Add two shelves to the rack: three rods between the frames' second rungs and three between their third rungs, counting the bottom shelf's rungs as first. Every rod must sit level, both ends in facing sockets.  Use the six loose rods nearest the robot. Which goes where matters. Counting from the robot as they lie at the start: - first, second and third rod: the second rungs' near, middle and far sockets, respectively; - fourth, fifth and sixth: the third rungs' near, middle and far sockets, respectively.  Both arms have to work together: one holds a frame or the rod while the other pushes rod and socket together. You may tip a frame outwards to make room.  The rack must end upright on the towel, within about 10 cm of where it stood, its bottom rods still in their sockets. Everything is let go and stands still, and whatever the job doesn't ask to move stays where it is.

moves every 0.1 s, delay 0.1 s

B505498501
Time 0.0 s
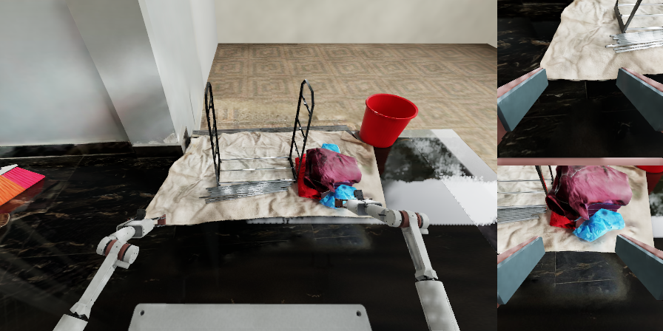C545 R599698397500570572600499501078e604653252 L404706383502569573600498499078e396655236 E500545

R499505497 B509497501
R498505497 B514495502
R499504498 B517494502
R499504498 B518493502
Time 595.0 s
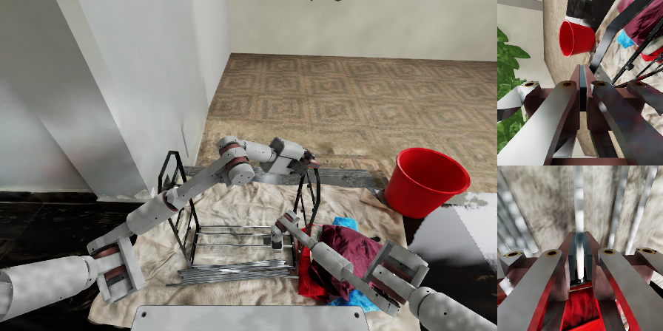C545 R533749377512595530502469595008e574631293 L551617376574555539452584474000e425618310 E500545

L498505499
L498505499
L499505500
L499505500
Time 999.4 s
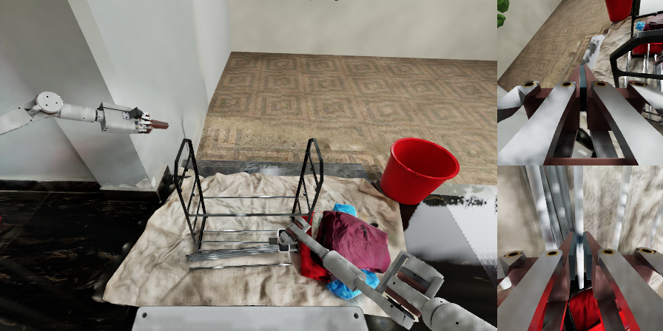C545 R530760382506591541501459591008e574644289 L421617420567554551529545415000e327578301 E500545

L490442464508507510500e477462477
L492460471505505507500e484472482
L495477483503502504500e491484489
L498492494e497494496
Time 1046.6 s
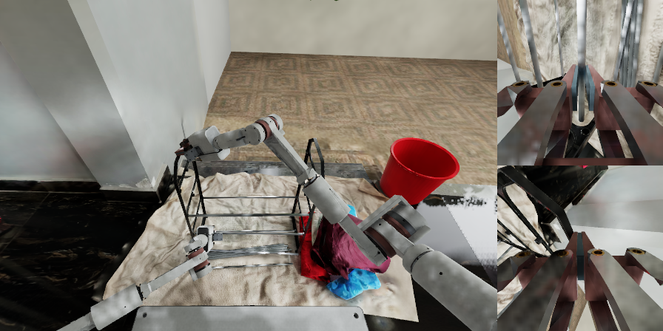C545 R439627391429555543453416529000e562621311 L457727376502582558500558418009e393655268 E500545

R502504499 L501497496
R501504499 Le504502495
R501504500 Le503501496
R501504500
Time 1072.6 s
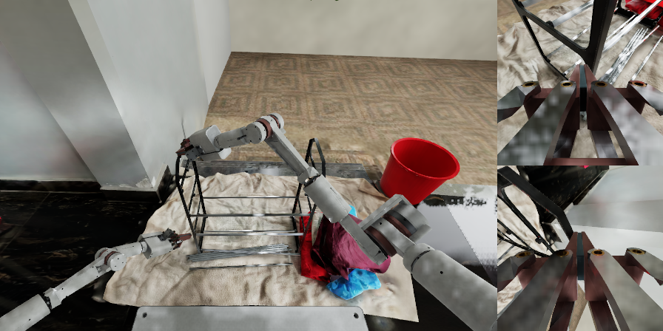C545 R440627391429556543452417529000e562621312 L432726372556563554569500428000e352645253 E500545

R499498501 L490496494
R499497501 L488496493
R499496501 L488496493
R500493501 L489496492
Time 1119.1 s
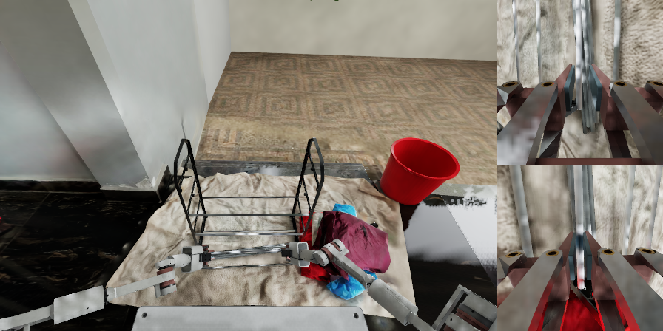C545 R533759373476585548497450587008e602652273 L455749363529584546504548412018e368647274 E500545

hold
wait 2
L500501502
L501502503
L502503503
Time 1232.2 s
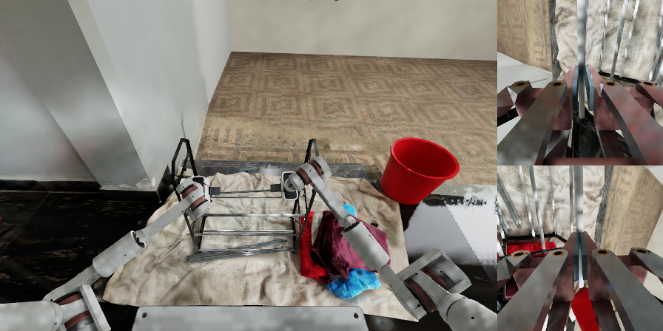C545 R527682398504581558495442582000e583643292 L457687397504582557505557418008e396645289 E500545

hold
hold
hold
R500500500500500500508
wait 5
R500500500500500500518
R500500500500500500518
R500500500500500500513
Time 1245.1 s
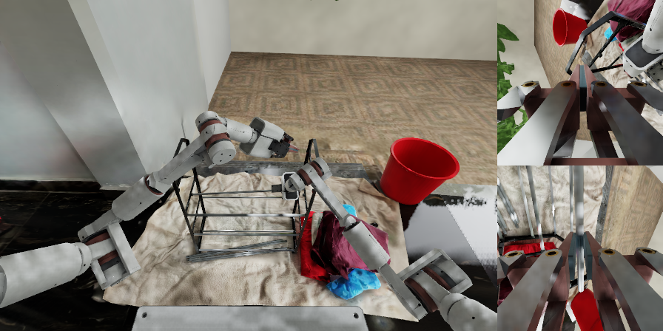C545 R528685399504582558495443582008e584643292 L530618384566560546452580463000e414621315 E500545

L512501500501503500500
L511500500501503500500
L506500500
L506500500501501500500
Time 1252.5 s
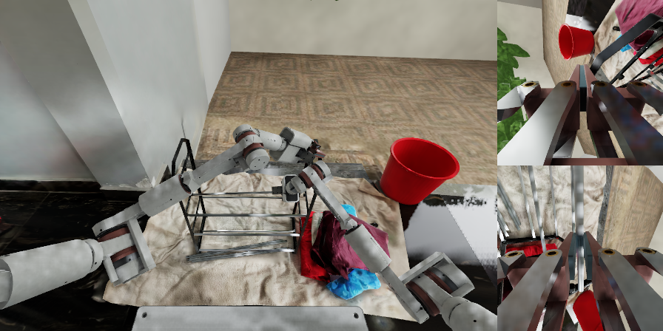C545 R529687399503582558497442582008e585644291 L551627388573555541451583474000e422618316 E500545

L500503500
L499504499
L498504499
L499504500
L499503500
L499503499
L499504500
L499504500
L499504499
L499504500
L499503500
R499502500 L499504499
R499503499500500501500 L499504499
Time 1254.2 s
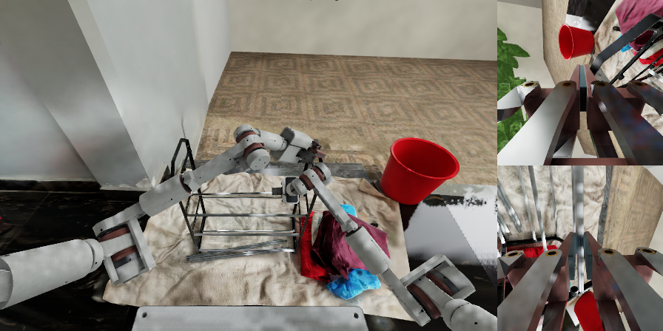C545 R528688398502582558498442582008e585645290 L551627388573555541451583474000e422618316 E500545

R500503499 L499503500
L499504500
L499504500
L499504500
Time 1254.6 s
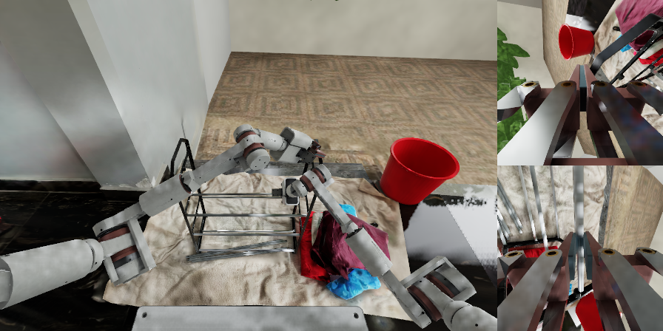C545 R528689398501581558499442581008e585645289 L551627388573555541451583474000e422618316 E500545

L499504499
L498504499
L499504500
L499504500
L499503499
L499503499
L499504500
L499504500
L499503500
L499504500
R500501499500501501500 L499504499
R501501499 L499504499
R501501499 L499504500
R501501499 L499504500
R501501498 L499504499
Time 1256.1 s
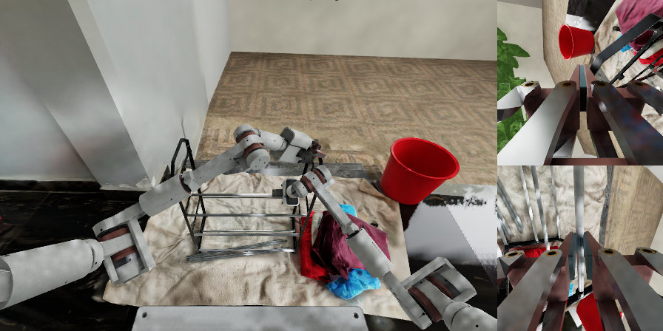C545 R528690397501582558500442582008e585645289 L551627388573555541451583474000e422618316 E500545

L499503499
L499503500
L499504500
L499504500
L498504500
L499504499
L499503499
L499503500
L499504500
L499504499
L499504499
L499504500
L499504500
R501500500 L499504499
L499504499
R501500501 L499504500
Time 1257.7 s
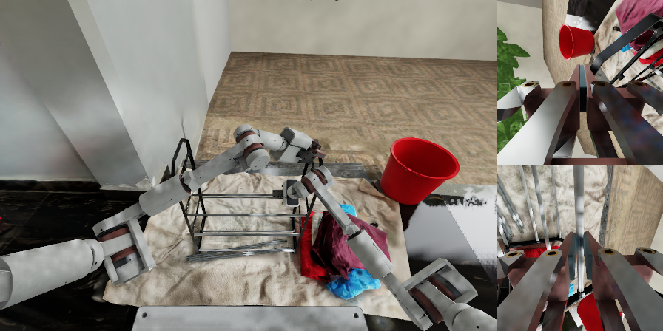C545 R529690397501582558500442582008e586646288 L551627388573555541451583474000e422618316 E500545

R501500501 L499503500
R502500500 L499503499
L499504499
L499504500
L499504500
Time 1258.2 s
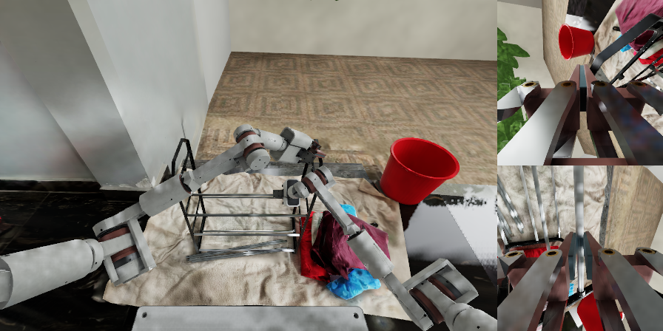C545 R529690397500581558500442581008e586646288 L551627388573555541451583474000e422618316 E500545

L498504500
L498503500
L499504499
L499504499
L499504500
L499504500
L499503499
L499503500
L499504500
L499504499
L499504500
L499504500
R501500500 L498504500
L499503499
L499503499
R501500499 L499504500
L499504500
L499504500
L499504500
L499503499
L499504499
L499504500
L498503500
L498504500
L499504499
L499503500
L499504500
L499504500
L498504500
L498504500
L499503500
L499503499
L499504499
L499504500
L499504500
R501500499 L499504500
L499504500
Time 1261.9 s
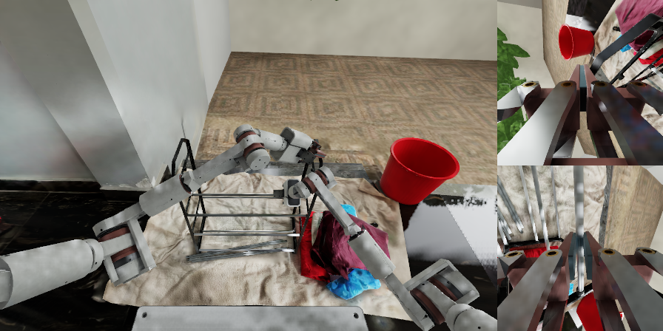C545 R529689397500581558500442581008e587646288 L552627388573555541451583474000e422618316 E500545

L498504500
L498503500
L499504499
L499504499
L499504500
L499504500
L499504499
L499503499
L499504500
L499504500
L499504500
L499504500
L497504500
L496503499
L496503499
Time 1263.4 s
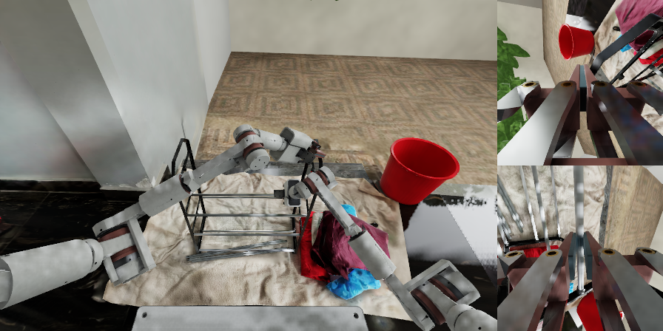C545 R530689397500581558500442581008e587646288 L551627388573555541451583474000e422618316 E500545

L496504500
L497504500
L497504500
L496504499
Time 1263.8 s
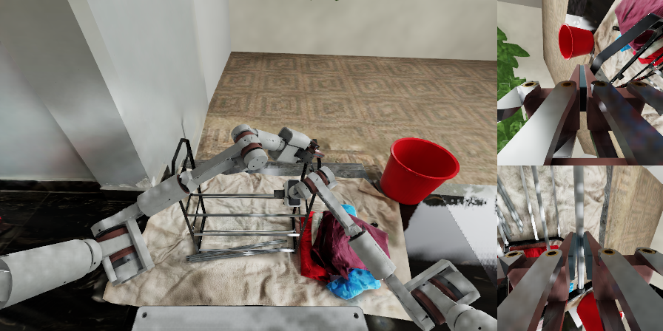C545 R530689397500581558500442581008e587646288 L550627388573555541451583474000e421619316 E500545

L495504499
L497504500
L499504500
L499504500
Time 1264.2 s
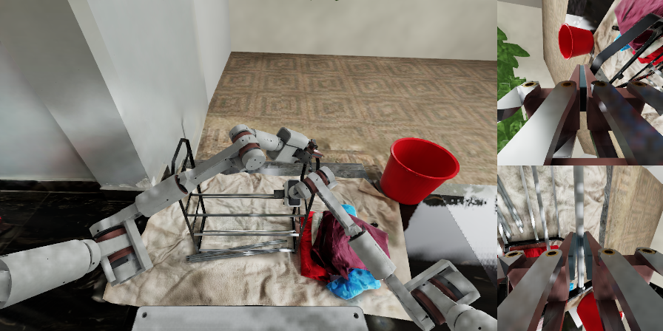C545 R530689397500581558500442581008e587646288 L549627388573555541451583474000e420619316 E500545

L499504500
L499504499
L499503499
L499503500
L499504500
L499504499
L499504499
L499504500
L499504500
L499504500
R500500501500501500514 L498504500
R499500500500501500510 L498503499
R500500500500501500507 L499503499
L499504500
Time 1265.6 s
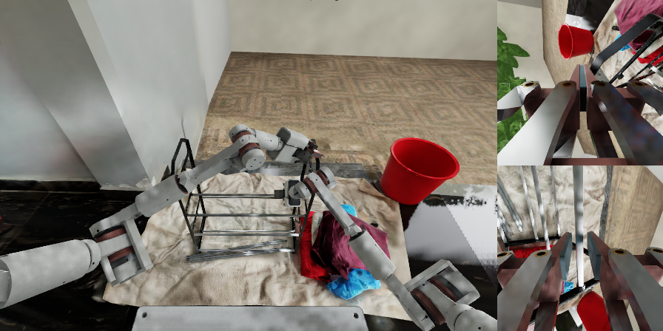C545 R530690397501581558500442581018e587646288 L549627388573555541451583474000e421619316 E500545

L499504500
L499504499
L499504499
L499504500
R500495497 L500500501
R500490493 L502497501
R499491494 L502497501
R499491494 L501494501
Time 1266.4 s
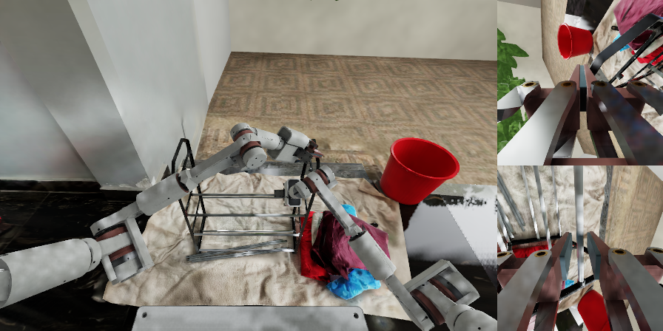C545 R530687395501582558501442582018e587646287 L549627389572556541450583473000e421618317 E500545

R500490493 L501489501
R500491494 L501489501
R500495497 L498489500
L494488498
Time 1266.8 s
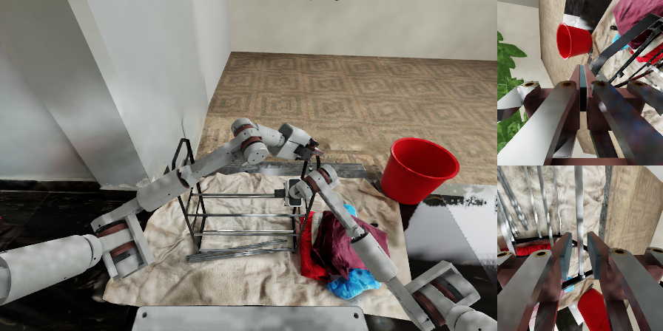C545 R529684393501582558501442582018e587646287 L549625389571558540449582473000e421616318 E500545

L492487498
L492489498
L494491498
L491495498499500500514
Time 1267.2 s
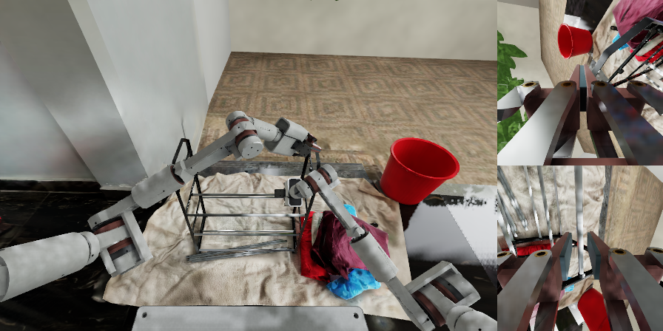C545 R529684393501581558501442581018e587646287 L546620388571558540449582473000e419615319 E500545

L487498498498499500508
L486498498499498501506
L486498497499498501500
L486498497
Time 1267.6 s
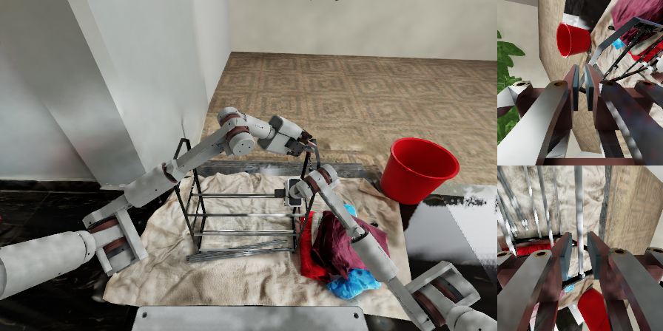C545 R529684393501582558501442582018e587646287 L541619386570559540449581471006e416615319 E500545

L486499497499498500500
L486499497498497500500
L490499498
L490499499499499501500
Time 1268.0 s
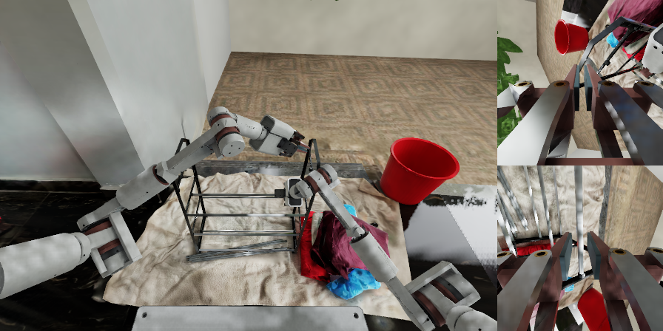C545 R529684393501581558501442581018e587646287 L535618385569560541450580468006e413617319 E500545

L487500498499498501500
L486500497499497501500
L486500497498498501500
L487499497498498500500
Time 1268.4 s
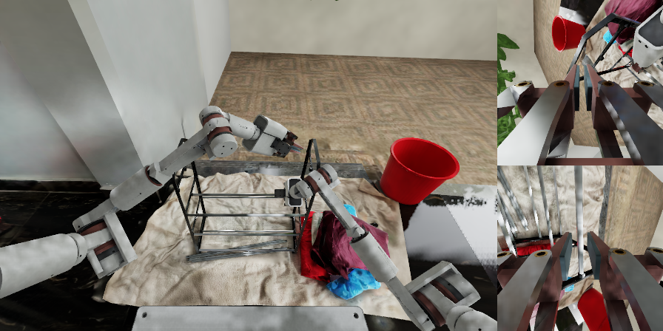C545 R529684393501581558501442581018e587646287 L530618384566562542449579465006e410617319 E500545

L486499498499497500500
L486500498499498501500
L487500498498498501500
L487500498e499505496
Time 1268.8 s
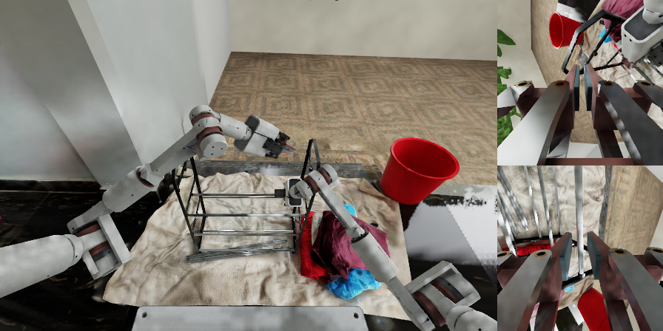C545 R529684393501581558501442581018e587646287 L524618383564563543450577461006e408618318 E500545

L487500497499498501500e499506496
L487500497498497501500
L487499497498497500500
L486499497
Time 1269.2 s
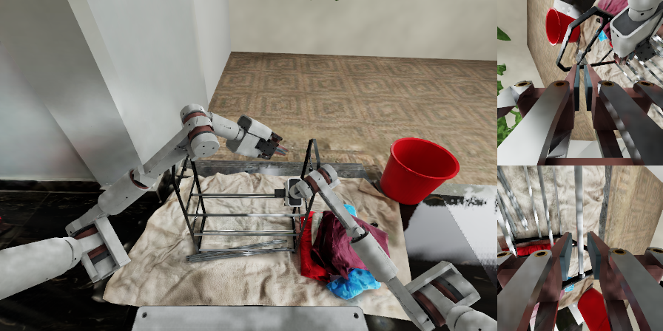C545 R529684393501581558501442581018e587646287 L518618382562565544451576458006e406620317 E500545

L486500497499498501500
L486500498498497501500
L488500497
L488501497499498501515
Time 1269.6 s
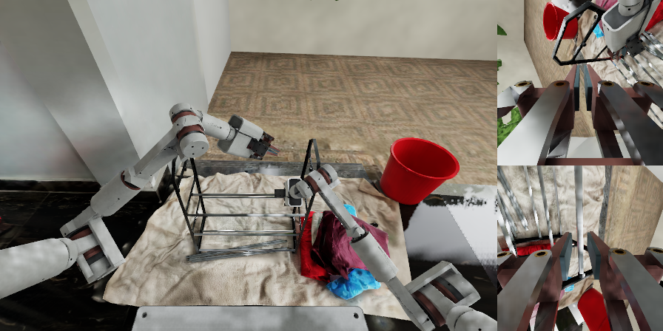C545 R529684393501581558501442581018e587646287 L513617381560566544451575455006e403620317 E500545

L487504497498497501515
L487503496498497501511
L486504496498497501500e499507495
L487504497498497501500e499507494
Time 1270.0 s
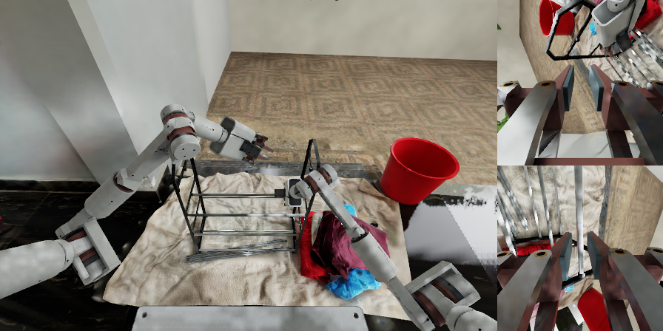C545 R530684393501581558501442581018e587646287 L506619380557569545452572450020e401622316 E500545

L488504496498497500500
L487504496498498500500
L490504497
L492505497499498501500
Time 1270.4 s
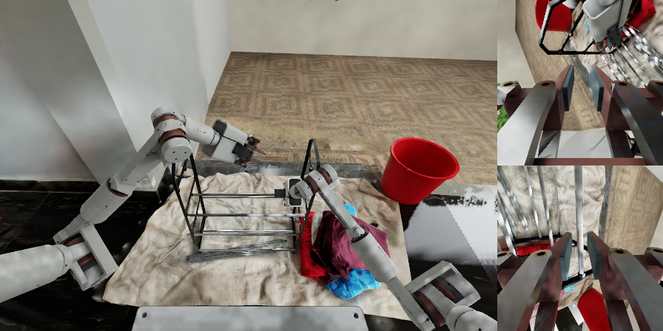C545 R530684393501581558501442581018e587646287 L502620378555570545453571448020e400624314 E500545

L491507496498497501500
L490508496498497501500
L489509495498497501500
L489510495498497501500
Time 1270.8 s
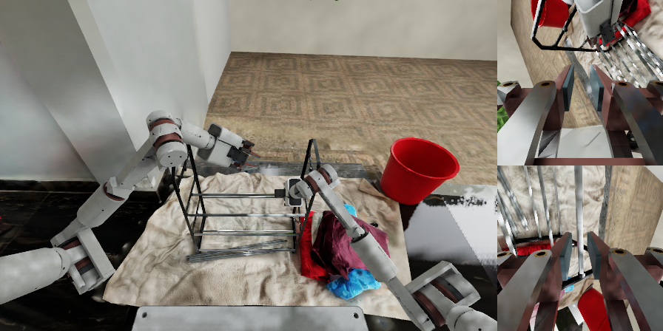C545 R530684393501581558501442581018e587646287 L498623376552572545455569443020e398625313 E500545

L490509495498497501500
L490509495498497501500
L491508496498497501500
L491508496498497501500e502507493
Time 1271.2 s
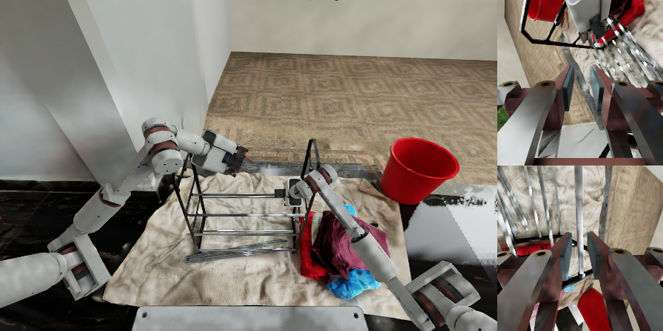C545 R530684393501581558501442581018e587646287 L493627375549574546456566439020e397628311 E500545

L491508495498497501500e501508492
L491509495498497501500
L490510495498497501500
L490510495498497501500
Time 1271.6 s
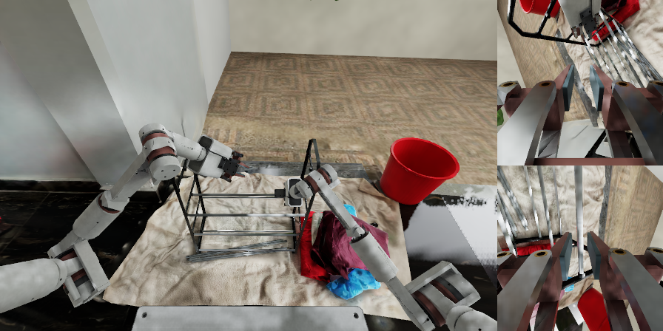C545 R530684393501581558501442581018e587646287 L489631373546576546458564436020e396630308 E500545

L490510495498497501500
L490509495498497501500
L491509496498498501500
L491509496498498500500
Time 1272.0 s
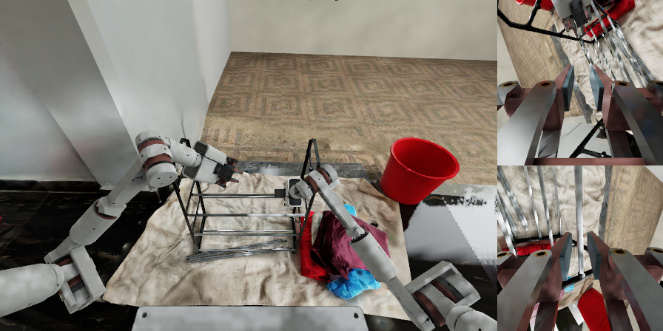C545 R530684393501581558501442581018e587646287 L485635371543578545459562432020e395632306 E500545

L490509495498497500500
L490509495498497501500e501507492
L490509495498497501500e502507492
L491509495498497501500
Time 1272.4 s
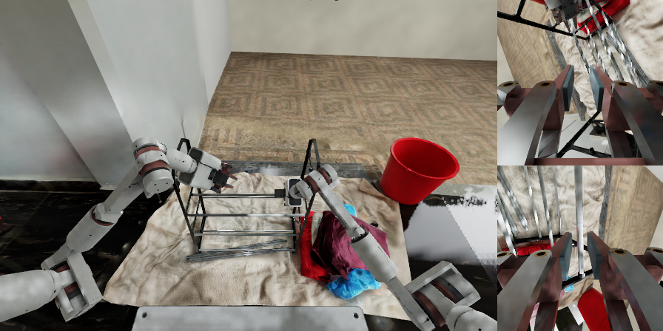C545 R530684393501581558501442581018e587646287 L481639369540580545462559429020e393635303 E500545

L490510495498497501500
L490509495498497501500
L491509495498497501500
R501500500500500500492 L491509495498497501500
